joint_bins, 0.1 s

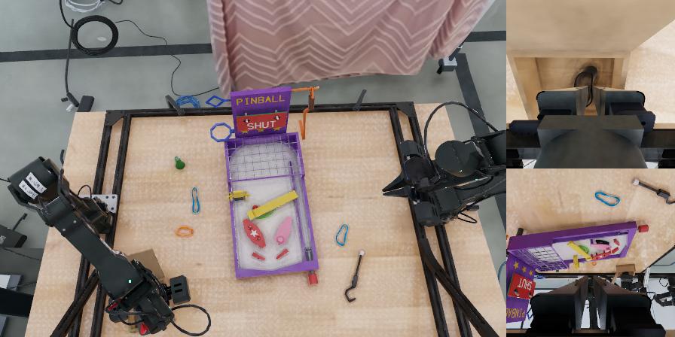R joints 8 31 48 -63 5 5, -7 -281 218, 0 71 -71, -100 0 0, 6. L joints -48 94 49 -37 3 27, -220 279 16, -14 -3 -99, 25 -97 0, 7. Camera -312 22 997, 43 1 -90, -2 -100 -2

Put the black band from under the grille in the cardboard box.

126 152 131 137 123 112 77 128 126 131 123 128 128 58
